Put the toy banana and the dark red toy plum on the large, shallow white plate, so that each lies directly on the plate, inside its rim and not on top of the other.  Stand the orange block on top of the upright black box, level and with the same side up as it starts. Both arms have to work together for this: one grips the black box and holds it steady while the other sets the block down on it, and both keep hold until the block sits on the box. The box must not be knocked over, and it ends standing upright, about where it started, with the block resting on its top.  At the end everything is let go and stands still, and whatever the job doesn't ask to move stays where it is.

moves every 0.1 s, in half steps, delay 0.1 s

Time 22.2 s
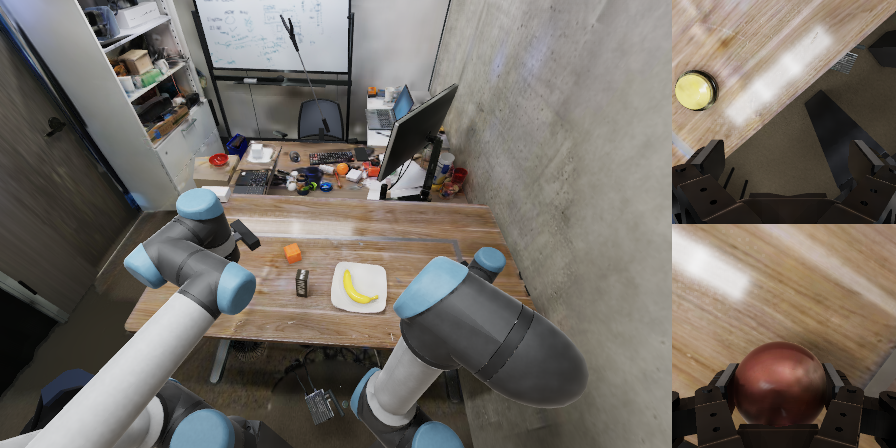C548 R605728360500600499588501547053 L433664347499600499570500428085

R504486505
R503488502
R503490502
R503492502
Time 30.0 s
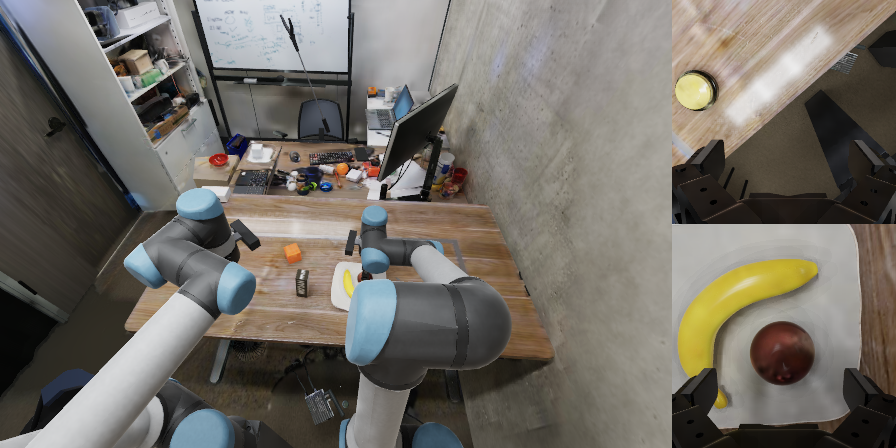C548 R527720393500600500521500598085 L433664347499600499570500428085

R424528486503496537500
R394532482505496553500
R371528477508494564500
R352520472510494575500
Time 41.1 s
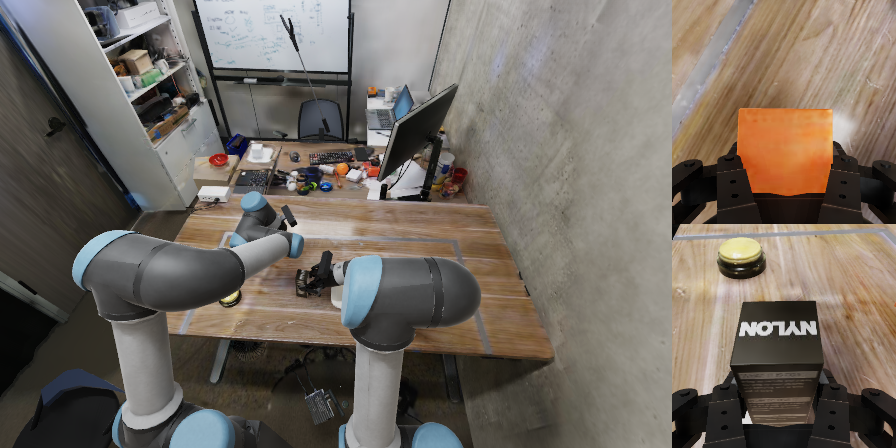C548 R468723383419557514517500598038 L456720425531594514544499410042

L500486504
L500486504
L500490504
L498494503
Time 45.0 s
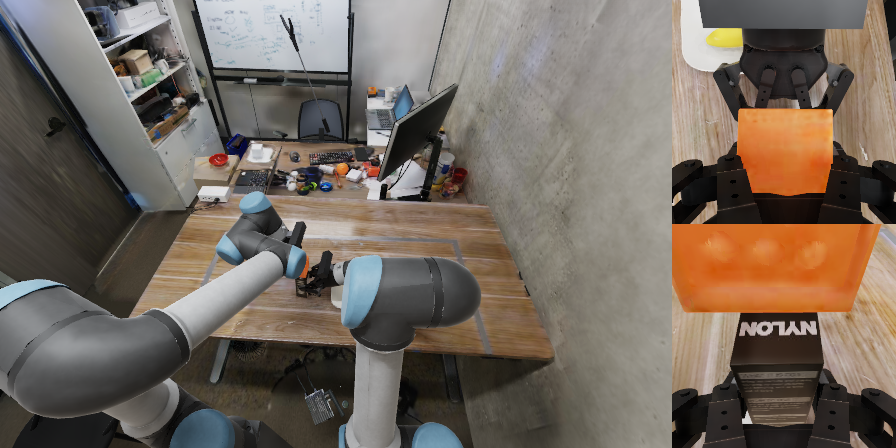C548 R468723383419557514517500598037 L470696382534594494483500401042

L505522503
L506520501
L504520500
L504518500
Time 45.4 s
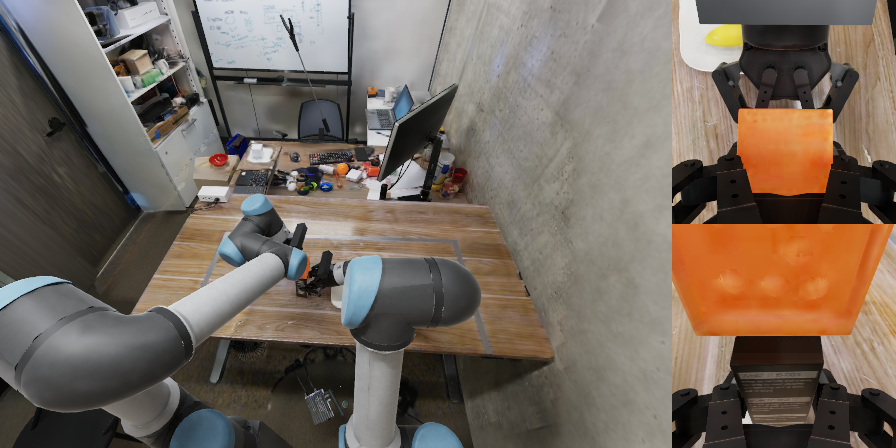C548 R468723383419557514517500598037 L470698383534594494483500401042

L503518502
L503516502
L502514501
L502514501
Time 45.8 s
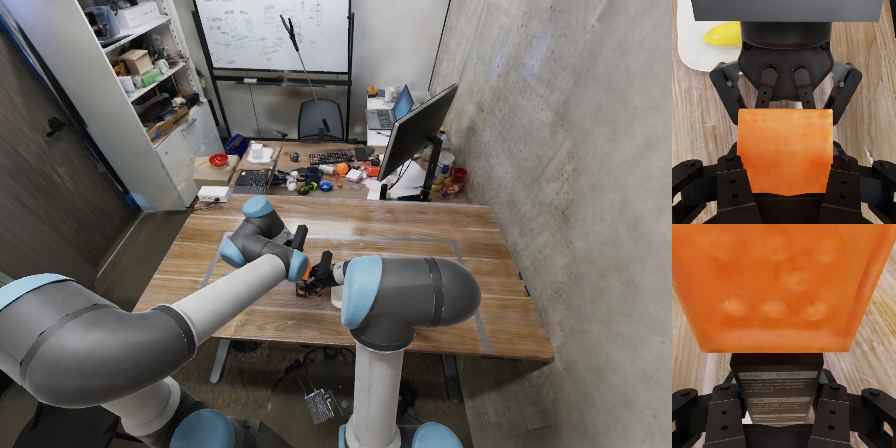C548 R468723383419557514517500598037 L471700383534594494483500401042

L502512501
L500512500
L500512500
L500512500
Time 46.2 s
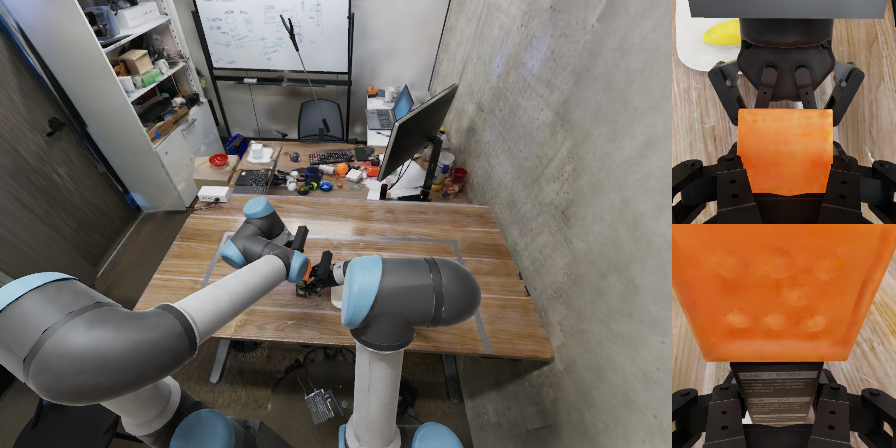C548 R468723383419557514517500598037 L471701383534594494483500401042

L500512500
L501512503
L501512503
L501512503
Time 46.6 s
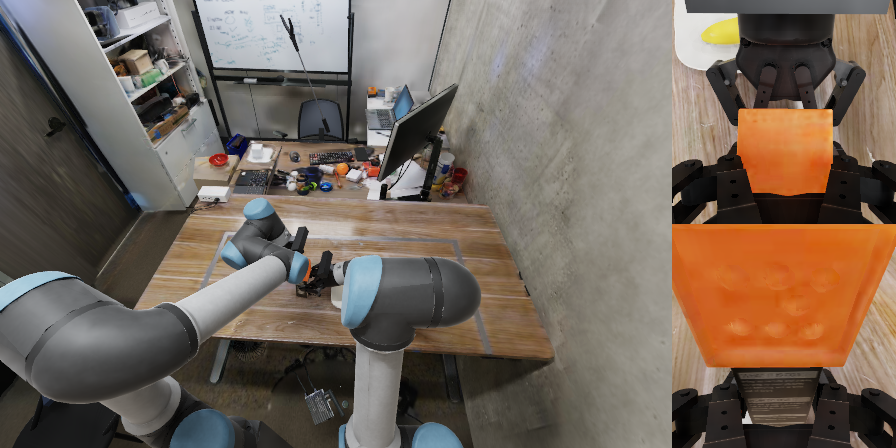C548 R468723383419557514517500598037 L471702383534594494483500401042

L500512500
L500512500
L500510500
L500508500
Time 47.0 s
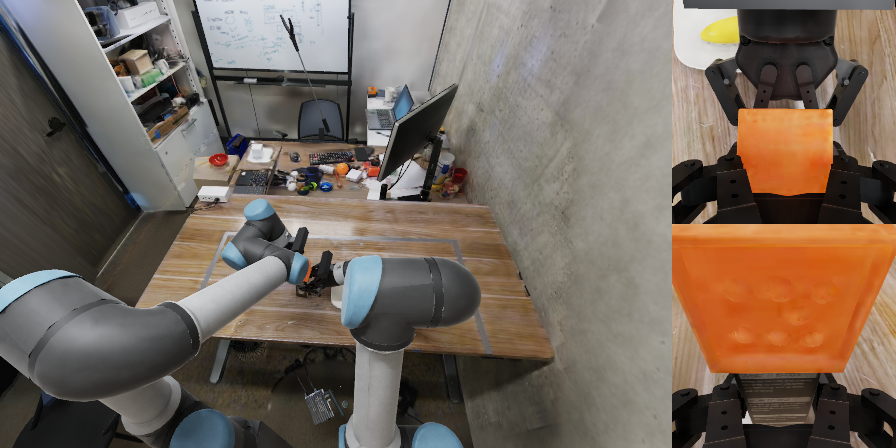C548 R468723383419557514517500598037 L471703383534594494483500401042

L500506500
L500504500
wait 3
L500506500
L500508500
L500508500
L500508500
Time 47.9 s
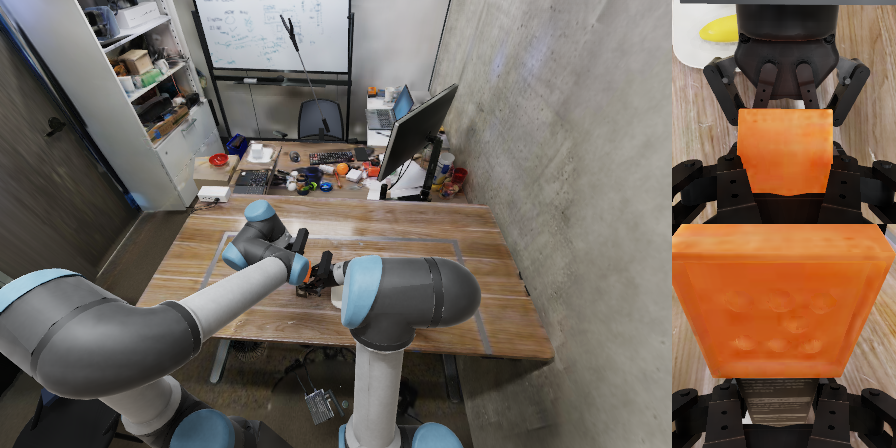C548 R468723383419557514517500598037 L471704383534594494483500401042

L500506500
L500506500
L498504499
hold
L498504499498500499540
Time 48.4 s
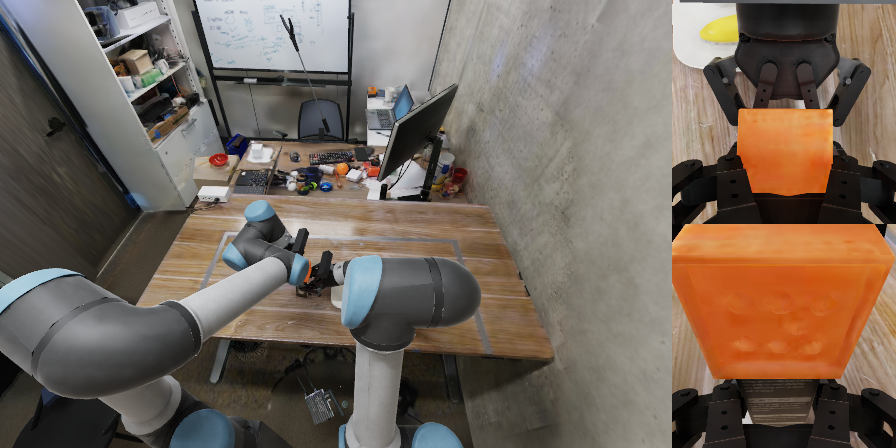C548 R468723383419557514517500598037 L471704383534594495483500401042

L498504499498500499540
L498504499498500499540
L498504499500500500540
L498504499499500502537
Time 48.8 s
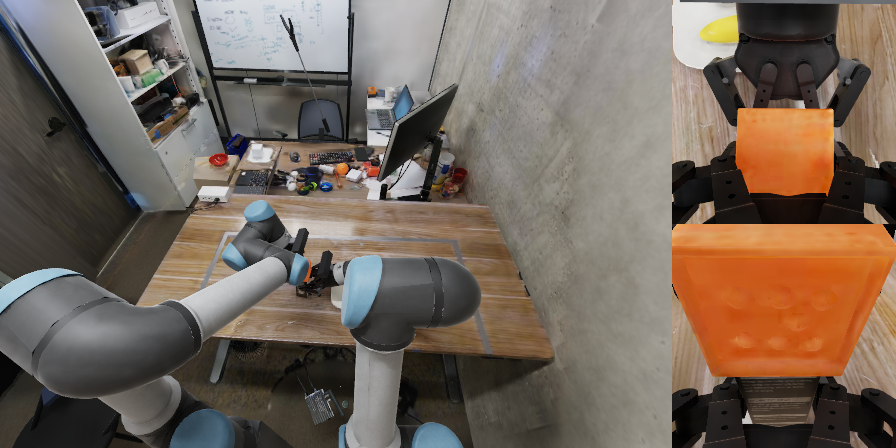C548 R468723383419557514517500598037 L471704383534594494483500401063

L498502499500500500522
L500500500500500500507
hold
hold
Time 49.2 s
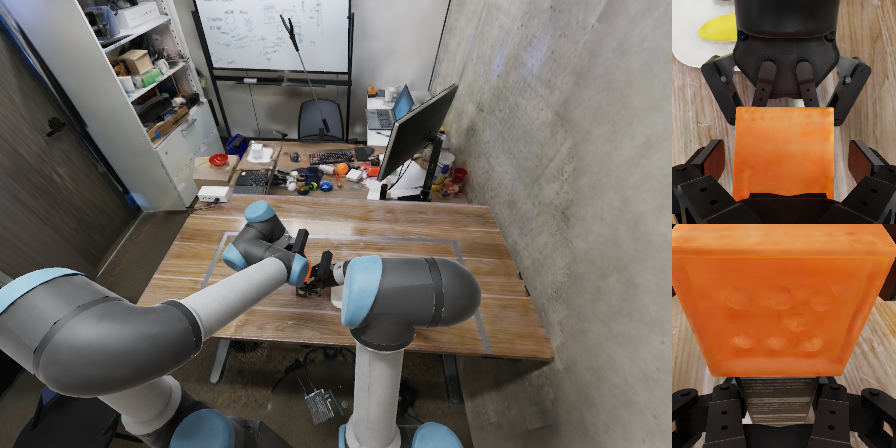C548 R468723383419557514517500598037 L471704383534594494483500401085

hold
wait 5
R500500500500500500540 L494488501
R500500500500500500540 L492478502
R500500500500500500540 L489468503
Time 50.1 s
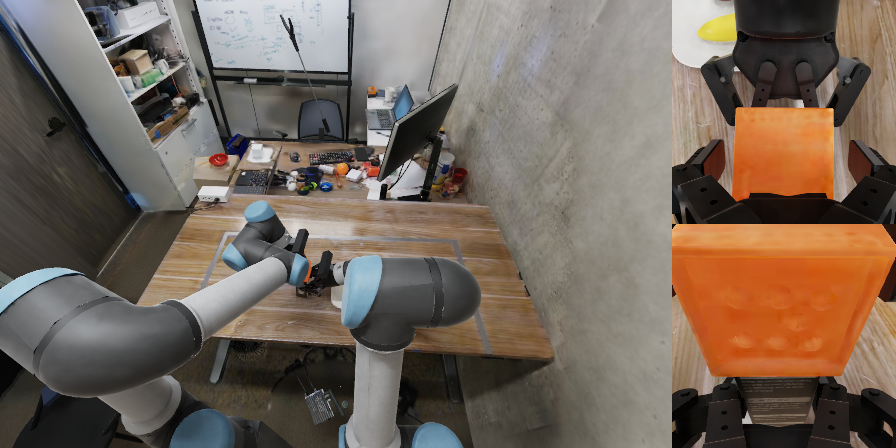C548 R468723383419557514517500598037 L471704383534594494483500401085

R500500500500500500540 L486460503
R510494499500500500540 L485456505
R518486497500500500532 L483452504
R528478496500500500518 L483452504
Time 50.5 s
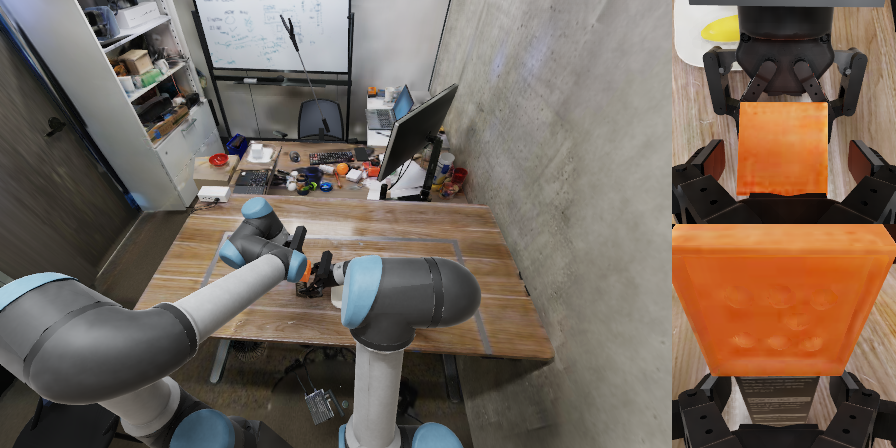C548 R469723383419558514517500599077 L469700383534594494483500401085

R534472495500500500507 L483452504
R536470494500500500507 L482452506
R539468494 L482452506
R539468494 L482450506
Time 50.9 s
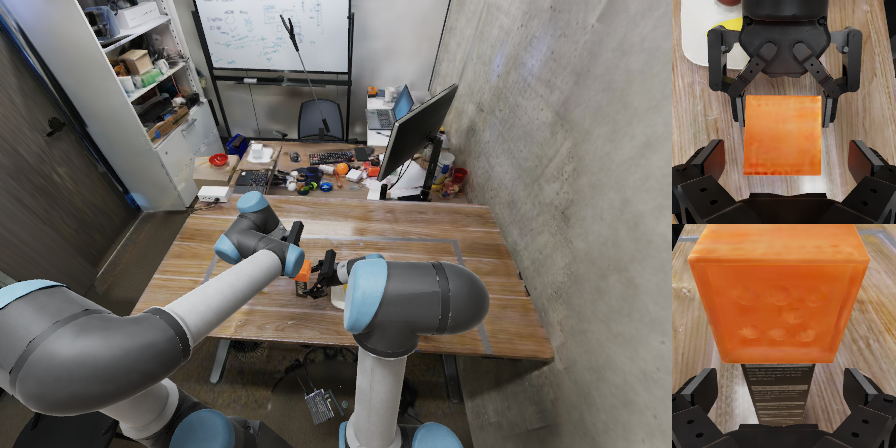C548 R473720382419558514517500599085 L467695383534594494483500401085

R539468494 L483450504
R539468494 L483450504
R539468494 L483450504
R539466494 L483452504
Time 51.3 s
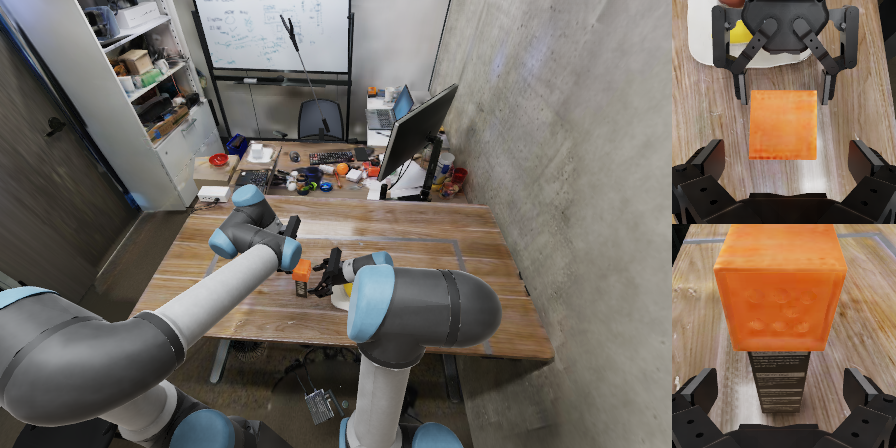C548 R477716381419558514517500599085 L465689383534594494483500401085

R539466494 L483452504
R531474496 L488462504
R523482498 L491472504
R514490497 L495482504
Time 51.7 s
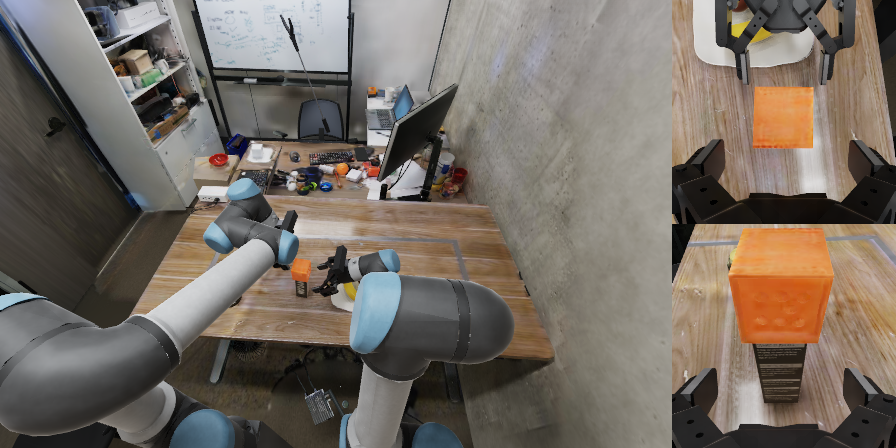C548 R481713380419558514517500599085 L464685384534594494483500401085

R508494498 L496488502
R506496499 L499492502
L499494502
L500496500
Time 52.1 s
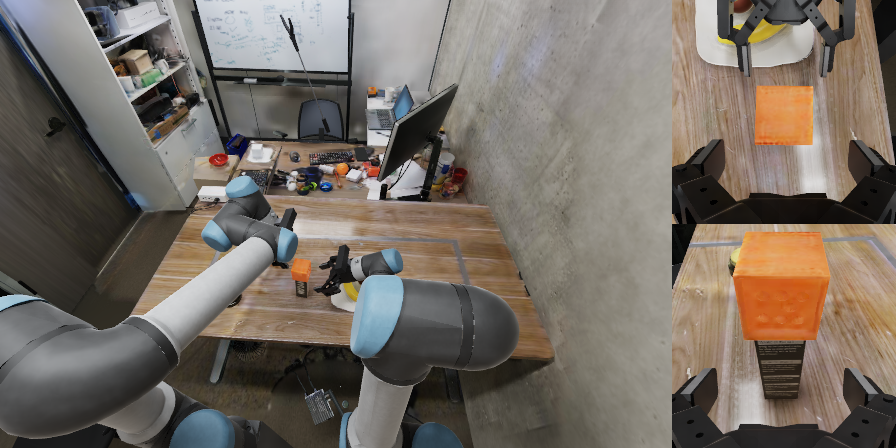C548 R482712380419558514517500599085 L463683384534594494483500401085

hold
hold
hold
hold
hold
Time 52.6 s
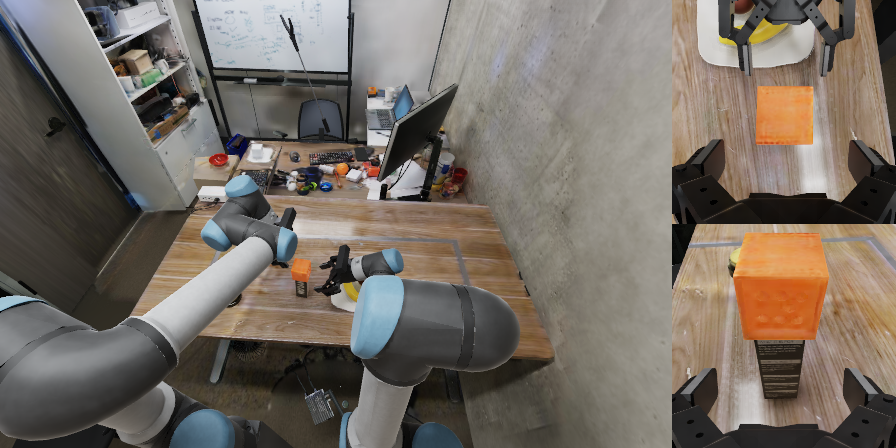C548 R482712380419558514517500599085 L463683384534594494483500401085

hold
hold
hold
hold
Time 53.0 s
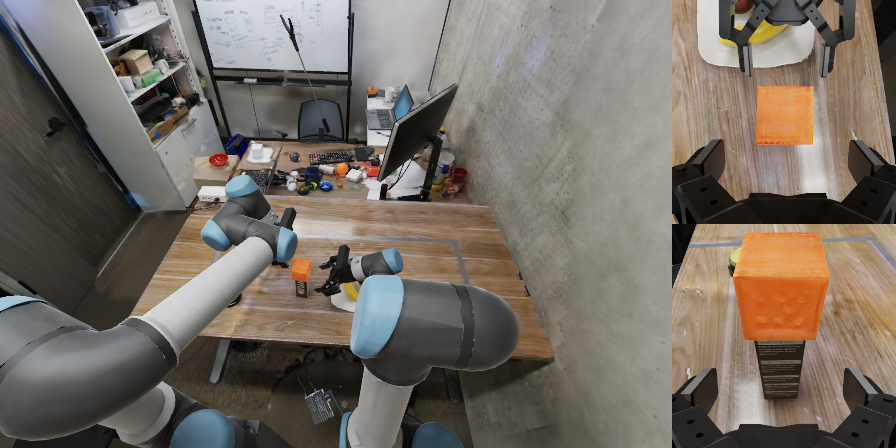C548 R482712380419558514517500599085 L463683384534594494483500401085

hold
hold
hold
hold
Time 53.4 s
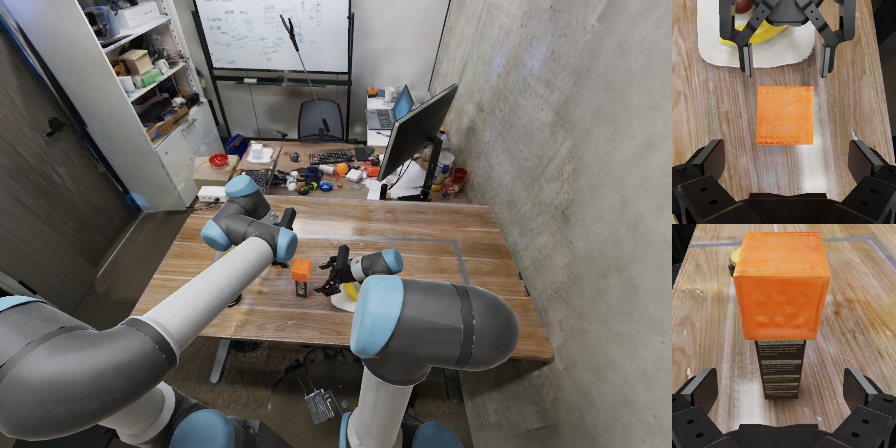C548 R482712380419558514517500599085 L463683384534594494483500401085

hold
hold
hold
hold
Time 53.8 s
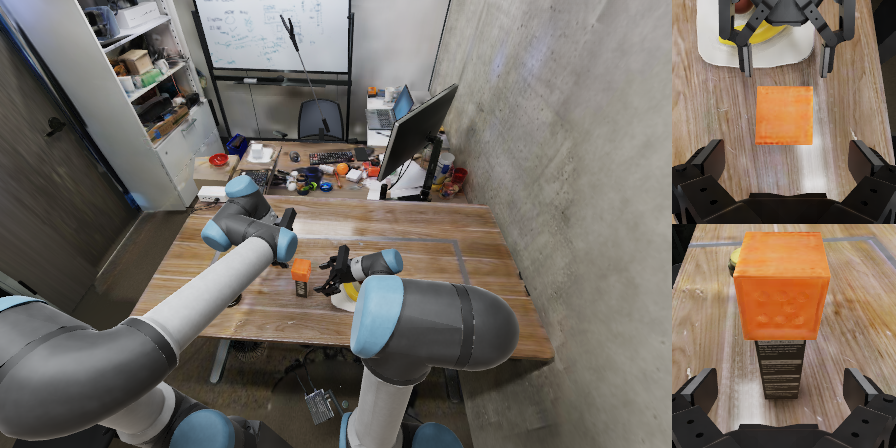C548 R482712380419558514517500599085 L463683384534594494483500401085

done
